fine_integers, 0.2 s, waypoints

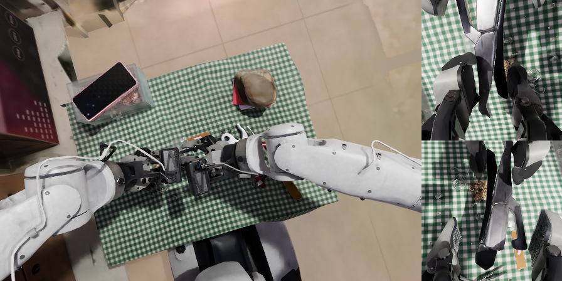R 360 -5 130, 14 84 -52, 99 -10 11, 79. L 370 61 133, -2 -48 -88, -98 18 -7, 31. Camera 374 -71 683, 3 0 -100, -29 -96 -1
36035,-464,12980,-16757,-16126,-10498,7904,36989,6100,13333,17531,-21340,5229,3098

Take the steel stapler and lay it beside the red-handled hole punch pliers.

36181,-422,12844,-16834,-16190,-10449,3782,36913,6086,13314,17532,-21337,5227,0
